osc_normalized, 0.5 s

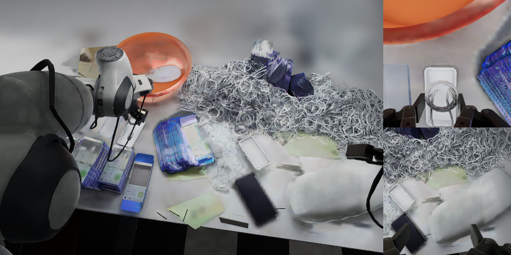R 399 -361 345, 33 -6 -94, -17 -98 0, 88. L 580 306 75, 0 3 -100, -24 -97 -3, 52. Camera 152 30 898, 46 6 -89, 12 -99 0

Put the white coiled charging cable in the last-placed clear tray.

[0.000, 0.000, 0.000, 0.000, 0.000, 0.000, -0.99, 0.009, 0.043, -0.133, 0.007, 0.000, -0.006, 0.40]
